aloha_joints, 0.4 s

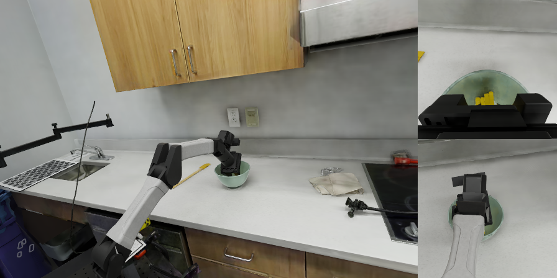R joints 17 152 138 -36 -3 -12, 602 181 35, 60 24 -77, 47 -88 9, 37. Camera 33 -554 558, 50 80 -32, 81 -57 -16
[0.292, 2.652, 2.402, -0.627, -0.053, -0.210, 0.50]

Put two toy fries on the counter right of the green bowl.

[0.292, 2.656, 2.406, -0.627, -0.053, -0.210, 0.00]
